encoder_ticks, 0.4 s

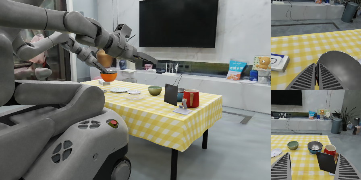R joints -128 4 9 -164 5 -17 5, 339 -265 255, 93 -1 -37, -1 -100 1, 118. L joints 51 27 -12 -113 -18 64 -24, 611 307 130, 73 -26 -63, -25 -96 10, 6. Camera -444 -872 338, 75 63 -22, 65 -76 0
591,2091,2146,182,2108,1849,2109,118,2629,2351,1916,760,1840,2777,1771,6

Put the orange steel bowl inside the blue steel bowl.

591,2091,2146,182,2108,1849,2109,118,2592,2222,2011,683,1871,2856,1903,0
